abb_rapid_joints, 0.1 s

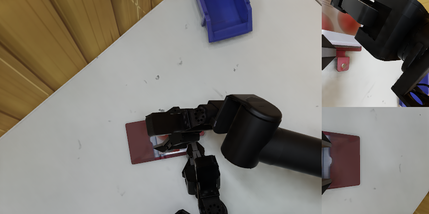R joints 6 -21 27 -123 23 59 47, 344 -76 40, 32 50 -81, 85 -53 1, 49. L joints -8 20 -74 -104 33 21 46, 263 -125 21, 70 -44 -57, -53 -85 0, 0. Camera 248 1 983, 15 -14 -98, -67 -74 0
T_ROB_R: MoveAbsJ [5.6,-21.4,27.1,-122.8,23.1,59.0,47.3], vmax, fine, tool0;
T_ROB_R: g_MoveTo 48.5;
T_ROB_L: MoveAbsJ [-8.2,20.3,-74.5,-104.3,32.6,21.2,46.2], vmax, fine, tool0;
T_ROB_L: g_MoveTo 0.0;

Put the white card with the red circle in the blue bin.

T_ROB_R: MoveAbsJ [7.7,-20.9,24.9,-121.5,21.3,54.4,46.1], vmax, fine, tool0;
T_ROB_R: g_MoveTo 52.1;
T_ROB_L: MoveAbsJ [-8.2,20.3,-74.5,-104.2,32.8,21.7,46.3], vmax, fine, tool0;
